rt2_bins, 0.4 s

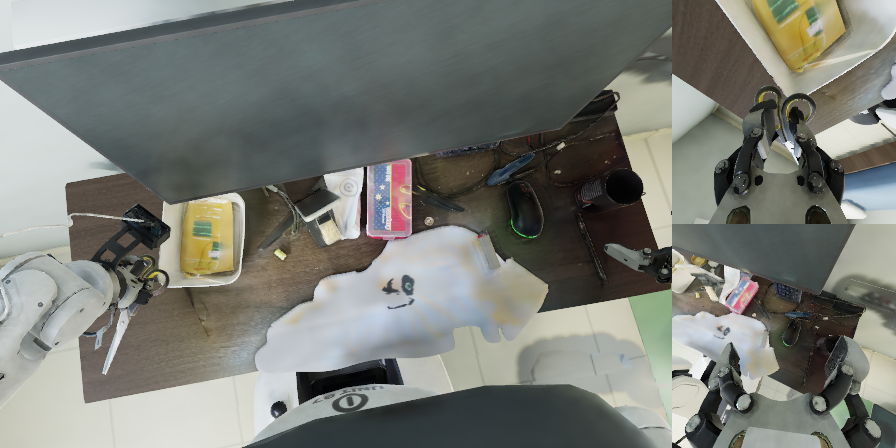R 255 -447 302, 76 32 -57, 38 -93 -2, 120. L 337 318 143, 16 -5 -99, -72 -69 -8, 15. Camera 218 -3 902, 19 -4 -98, -20 -98 0

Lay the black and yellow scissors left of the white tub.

0 128 128 128 128 128 128 0 145 160 127 130 128 144 255
